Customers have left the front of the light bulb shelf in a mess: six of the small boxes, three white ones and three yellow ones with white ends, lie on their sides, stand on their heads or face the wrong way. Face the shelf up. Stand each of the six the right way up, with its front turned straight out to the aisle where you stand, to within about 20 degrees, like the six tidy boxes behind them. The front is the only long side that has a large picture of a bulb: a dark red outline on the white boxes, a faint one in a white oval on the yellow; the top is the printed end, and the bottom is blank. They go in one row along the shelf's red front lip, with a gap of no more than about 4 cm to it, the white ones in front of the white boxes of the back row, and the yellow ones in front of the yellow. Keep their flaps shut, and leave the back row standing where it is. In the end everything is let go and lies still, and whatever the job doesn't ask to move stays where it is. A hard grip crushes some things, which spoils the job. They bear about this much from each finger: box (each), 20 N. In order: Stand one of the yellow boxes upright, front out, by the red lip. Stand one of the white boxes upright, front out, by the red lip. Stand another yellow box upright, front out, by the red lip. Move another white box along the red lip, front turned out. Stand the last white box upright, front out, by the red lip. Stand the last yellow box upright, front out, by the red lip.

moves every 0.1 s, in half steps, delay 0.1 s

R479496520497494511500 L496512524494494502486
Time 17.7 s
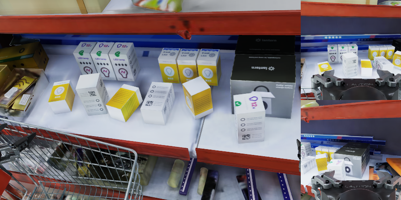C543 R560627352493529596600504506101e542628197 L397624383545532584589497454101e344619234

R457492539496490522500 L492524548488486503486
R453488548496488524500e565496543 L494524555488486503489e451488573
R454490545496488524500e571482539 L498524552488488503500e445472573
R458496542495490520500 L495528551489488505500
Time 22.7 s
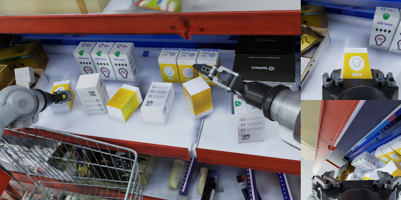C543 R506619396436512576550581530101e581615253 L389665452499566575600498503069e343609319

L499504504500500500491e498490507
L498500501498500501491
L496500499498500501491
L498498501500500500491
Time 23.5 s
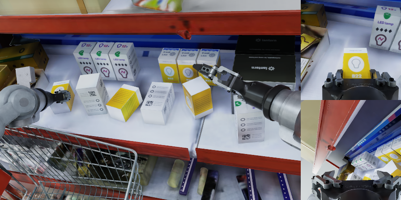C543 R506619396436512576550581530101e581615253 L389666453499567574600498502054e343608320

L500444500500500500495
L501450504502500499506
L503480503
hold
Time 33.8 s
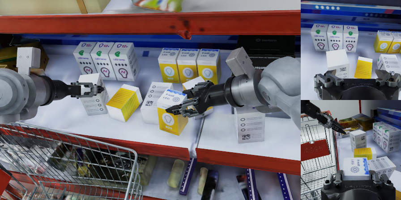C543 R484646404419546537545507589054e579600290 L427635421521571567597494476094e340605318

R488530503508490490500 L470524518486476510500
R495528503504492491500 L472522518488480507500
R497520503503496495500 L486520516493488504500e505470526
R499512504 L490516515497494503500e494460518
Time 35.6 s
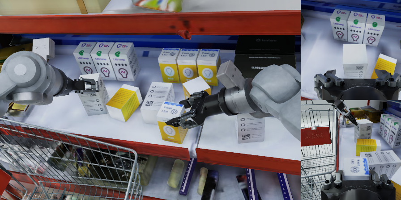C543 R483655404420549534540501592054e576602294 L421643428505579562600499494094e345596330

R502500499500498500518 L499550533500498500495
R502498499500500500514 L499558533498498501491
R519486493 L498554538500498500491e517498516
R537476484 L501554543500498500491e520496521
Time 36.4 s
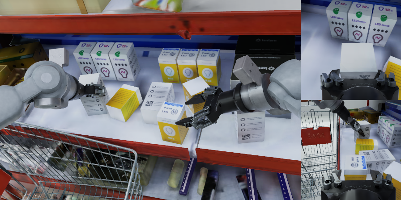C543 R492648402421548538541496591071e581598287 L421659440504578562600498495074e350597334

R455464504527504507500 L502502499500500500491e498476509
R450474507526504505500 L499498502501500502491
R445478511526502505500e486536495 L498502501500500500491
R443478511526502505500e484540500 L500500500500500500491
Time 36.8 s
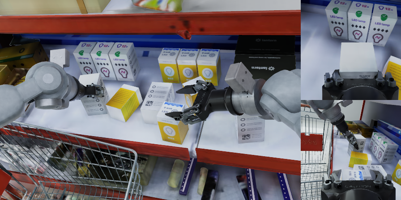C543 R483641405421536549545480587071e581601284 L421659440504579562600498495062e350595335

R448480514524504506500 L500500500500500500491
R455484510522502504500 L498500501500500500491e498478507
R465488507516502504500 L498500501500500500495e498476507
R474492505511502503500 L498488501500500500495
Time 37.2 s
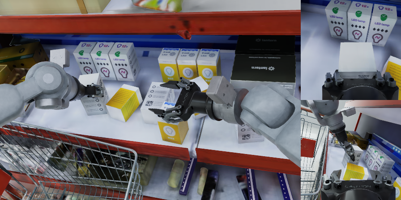C543 R475637408422525557548468581071e578607285 L421659440504578562600499495061e350593335

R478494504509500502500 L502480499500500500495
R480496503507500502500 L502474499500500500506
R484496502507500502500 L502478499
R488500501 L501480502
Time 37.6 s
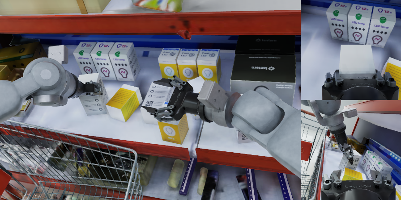C543 R471635410422521559550463579071e577609286 L421655440504579562600499495061e349591336

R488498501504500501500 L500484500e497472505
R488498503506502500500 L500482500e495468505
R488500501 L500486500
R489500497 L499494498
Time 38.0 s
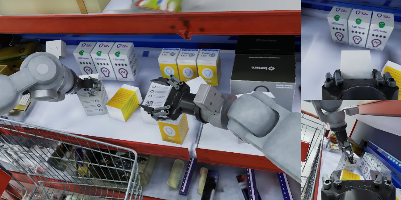C543 R470634411422519560551461577071e576610286 L421652440504579562600499495061e349588336

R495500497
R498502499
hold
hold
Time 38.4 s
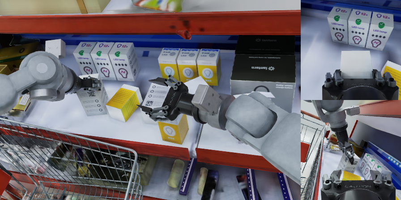C543 R469634411422518560550461577071e576610287 L421652440504579561600499495061e349588336

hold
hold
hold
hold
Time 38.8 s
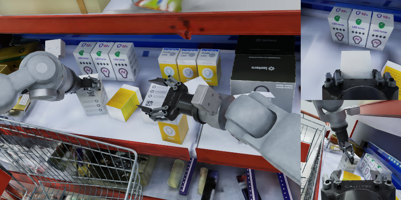C543 R469634410422518560550461577071e576610287 L421652440504579562600499495061e348587335

hold
R500502500502500499508 L494484500506510492500
R500502500502500499508 L487468499512522482500
R486496510505500503506 L479462499511524480500
R474490517511502503500 L487462497511524480500
R464490520513502503500 L493462498513524480500
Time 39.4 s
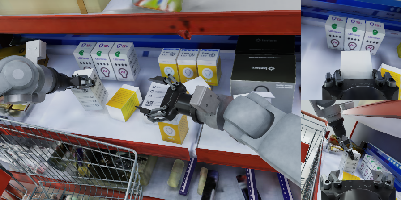C543 R466633412422515561551458575079e574612288 L420644440526571565596485477061e338584326

R465492518513502503500 L487466497511524480500
R466492520513504503500 L491464498511524480500
R466494520511504503500 L486462504513522480500
R466492520511502503500 L488464503513524480500
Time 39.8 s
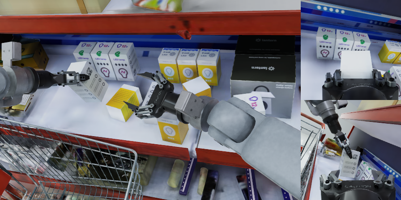C543 R459631416423508564553453570079e569615293 L420636439549559564587474458061e332582317

R466492521513502501500 L486466504511524480500
R466494521511502501500 L485466504511522480500
R466492521511502503500e465526518 L485466504513522480500
R469490523511502501500e465526516 L486466504513522480500
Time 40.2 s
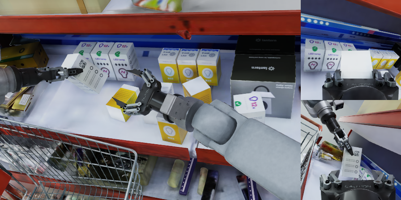C543 R452629420424503565554448566079e564618297 L420629439567546559574467441061e330581314

R469492525509502502500 L485468504511522480500
R472490526509504502500 L490468503511522480500
R470492527507502502500 L492468502511522480500
R468494527506500500500 L506472492511520480500
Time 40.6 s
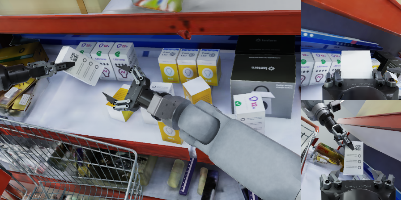C543 R445628424425498566556445562079e557622300 L419621438582530548556463426061e330582315

R472494528 L513478488508516483500
R486496518 L511490489504510491500
R488496516 L511496493
R486496518 L512502491
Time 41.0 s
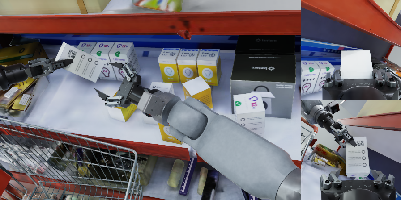C543 R440627429425497566556444561079e551623305 L421617436589519541545462419061e332584317

R482494517 L515502486
R488498516 L511502489
R491500513 L510500491
R490498511 L510500491
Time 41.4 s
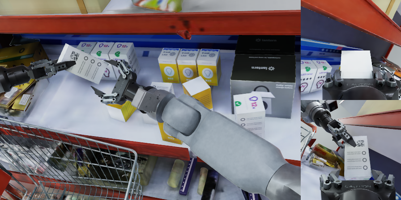C543 R437627431425496566556444561079e548623308 L424617433589519541545462419061e331584316

R490496511 L510502491
R489498511 L510502491
R494498510 L507502494
R499498504
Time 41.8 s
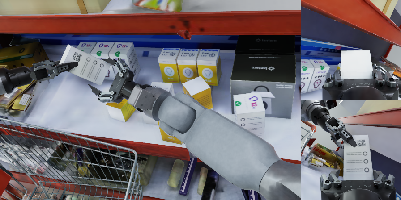C543 R435627433425496566556444561079e546623309 L426617432589519541545462419061e331584315

hold
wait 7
R501498504501502502495
R504494507501502502495
R502496506500500500494
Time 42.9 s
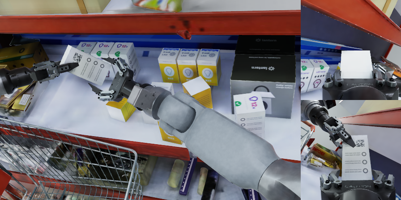C543 R436626434425496567557444560075e546622310 L426618432589519541545462419061e331584315

R501498502500500500494
R500496500501500502494
R498498501501500502494
R498500501500500500494
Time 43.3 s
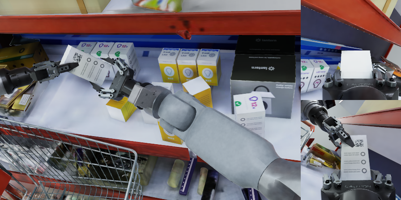C543 R436626434425496566556443560068e546622310 L426618432589519541545462419061e331584315

R500500500500500500494
R500500500500500500494
R500498500500500500494
R500498500500500500494
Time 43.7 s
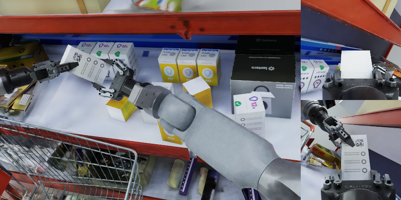C543 R436626434425496566556443560062e546622310 L426618432589519541545462419061e331584315

R500498500500500500494
R500498500500500500495
R500498500500500500495 L500500500500500500519
R500498500500500500506 L498500499500500500519
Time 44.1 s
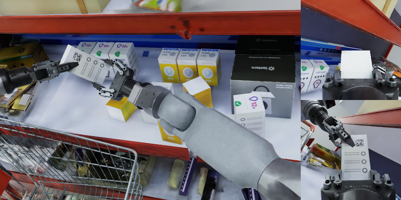C543 R436626434425496566556443560061e546622310 L426618432589519541545462419064e331583315

L479498491500500500515
L462494481
L453492478
L454490477
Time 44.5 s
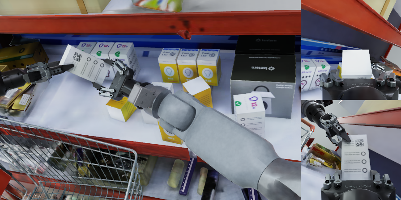C543 R436626434425496566556443560061e546622310 L421617429589519541545462419079e329582312

R495500495510496489500 L454492477
R490502492521490478500 L453492478
R488504493526488474500 L455496473501498504500
R491508498524488475500 L459498470502496506500
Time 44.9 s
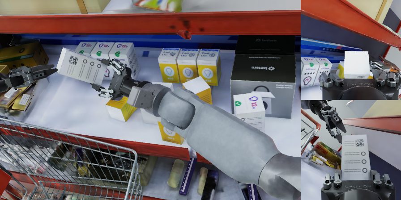C543 R434625433422497562548433556061e546620311 L411615425589519541546462419079e325579305

R491510498524490475500 L469504461503494512500
R489510499526490474500 L477510454505490517500
R486510495527488476500 L488512447505488519500
R487510497527490476500 L495516443506490521500
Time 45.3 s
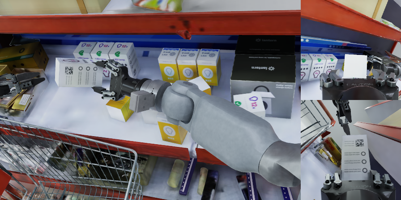C543 R430625432416501554527414543061e547614315 L403616416582528549556471423079e321572292

R489510499529490476500 L499518442506490523500
R486510495529490478500 L500516444508488523500
R487510499529490478500 L503516443508488523500
R486510495527490476500 L505518443506488523500
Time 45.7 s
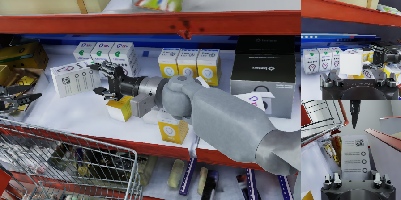C543 R427626430413504549509404525061e546610319 L400620406571538559568486428079e319565279

R487508497527490478500 L505518443506488523500e502452448
R487506497529490478500 L503518443506488523500e505448451
R489510497529492478500 L507506465504494514500
R489508497530492480500 L511500487
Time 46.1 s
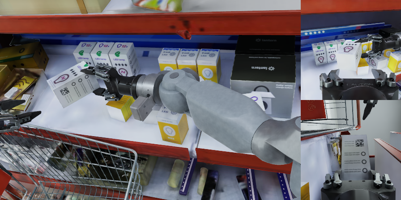C543 R424626429411508544494400507061e545607321 L400623397560545566574498433079e319558270

R487510497529490478500
R487510499529490478500
R489506499529492478500
R489510499529492478500
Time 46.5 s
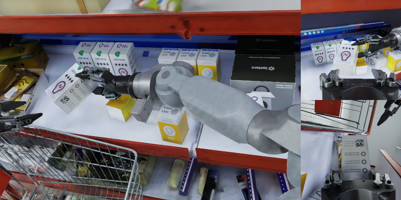C543 R421627427410513541479404484061e543602324 L400623397560545566574499433079e319557269

R486506495530490480500
R484506496530492480500
R487508499529492478500
R484506494529490478500
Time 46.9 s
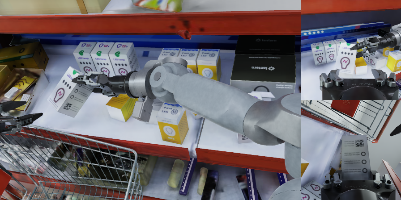C543 R418628426410519539466414463061e543598326 L401623397560545566574499433079e319557269

R484506496531490477500
R488508495529490478500
R485506492529490478500
R484506494529490478500
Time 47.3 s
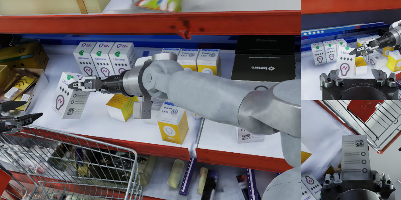C543 R415630424411526538455433441061e541592329 L401623397560545566574499433079e319557269

R483508492529490476500
R484510494529490476500
R486508493527490476500e489484507
R486510495527488476500e489486507
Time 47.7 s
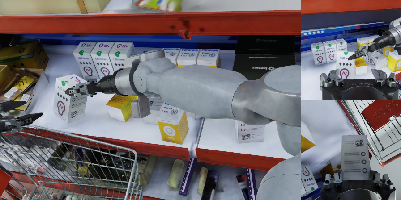C543 R412632422413533538450453427061e540587331 L401623397560545566574499433079e319557269

R489506497527488476500
R489506499527488476500
R494510500524486475500
R494514500524484473500
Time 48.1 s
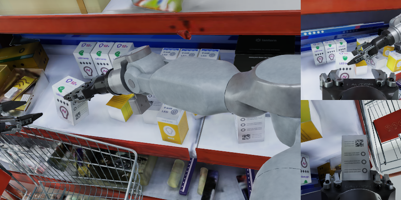C543 R409635420417542537452479415061e537582333 L401623397560545566574499433079e319557269

R498522501522484475500
R498528501520486480500
R500528500512492484500e488504503
R500522500506496492500e496516499
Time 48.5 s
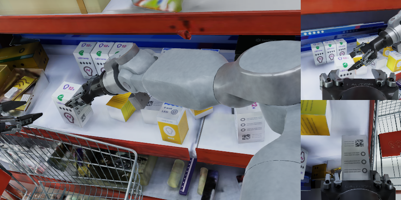C543 R408641419420549535459498409061e534579335 L401623397560545566574499433079e319557269

R500518500
R501520502
R501518502
R500520500
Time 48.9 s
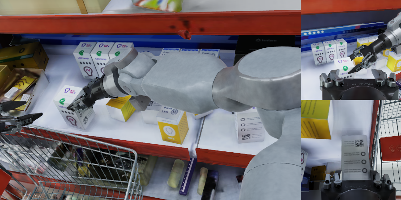C543 R408643419420549535459499409061e533581334 L401623397560545566574499433079e319557269

R500520500
R500518500
R502512499
R502506499e501514498
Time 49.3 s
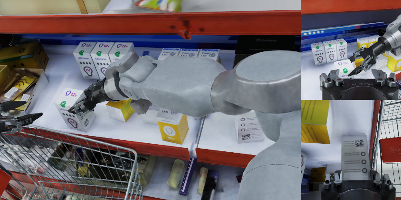C543 R408646419420549535459499409061e533582334 L401623397560545566574499433079e319557269

Re501512498
hold
hold
hold
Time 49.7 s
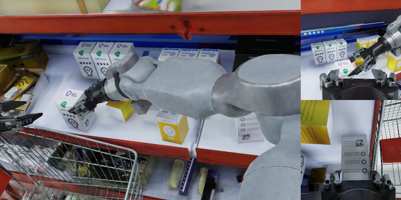C543 R408646419420549535459499409061e533584334 L401623397560545566574499433079e319557269

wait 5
R502500501501500498517 L500500500500500500508
R502500501501500498517 L500500500500500500508
R524484489500500500513 L500500500500500500506
R547472475499502502500
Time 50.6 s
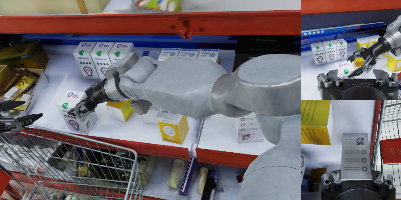C543 R409646417420550534460499408077e536583333 L401623397560545566574499433086e319557269

R553466475
R539470469489508511500
R534472466479514520500e561524465
R540482471475514521500e555532465 L521510517498498501500
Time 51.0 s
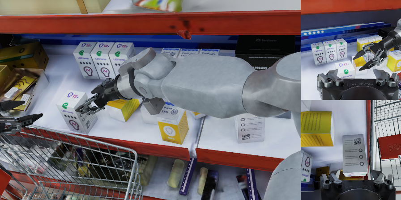C543 R419640414420547536455492411077e546582329 L401623397560545566574499433086e319558270

R533484477475514521500 L541518537495496503500
R519488487485508512500 L538512527
R522488488483508513500 L535506530498498501500
R530482488476510519500 L539516539495494503500
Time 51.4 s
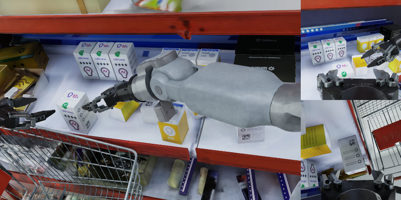C543 R426635411417542536450470419077e555587322 L407627403557549566576499435086e319564279

R541484491472514520500 L553516542495496503500
R536484488470514520500 L546514541497498503500
R536484488472512520500 L542514541497498503500
R539484490472512520500 L541514539497496503500
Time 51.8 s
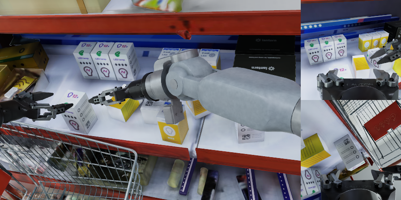C543 R433632410415538536448449431077e560589318 L415630410554553566578499437086e320572290

R539484492470512520500 L541514537496496501500
R537484490470512520500 L541516537494496502500
R539484492472512518500 L539516539495496503500
R539486490472510518500 L543514538497496503500
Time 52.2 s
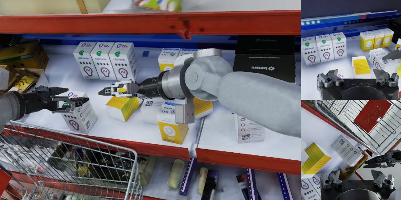C543 R443628410413532537453426452077e566591312 L425635419550557565580499440086e325580304

R539486492470510518500 L541516537497496503500
R541488491470512518500 L541516537494496502500
R541488491472512518500 L539518539494496502500
R539492490470512518500 L539518539497496503500
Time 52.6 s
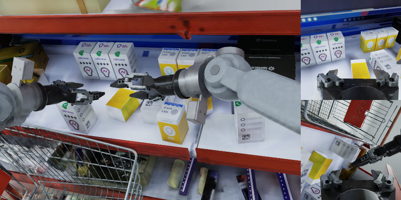C543 R453625409412528538461412473077e571592306 L433638426547560565582498442086e332587315

R539494490470510518500 L537520538495496503500
R541494489470510518500 L538522535495496503500
R525498493482506509500e513484488 L537524536497496503500
R507500496e506480500 L538528533495496503500
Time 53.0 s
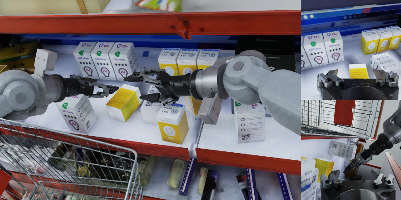C543 R460624409411525539470405492077e574592302 L440642432544563564583499444086e338591324

R495496497 L520518521
R498498499 L517516518e517486524
L515522519498498501500e517480526
L519526516496498501500
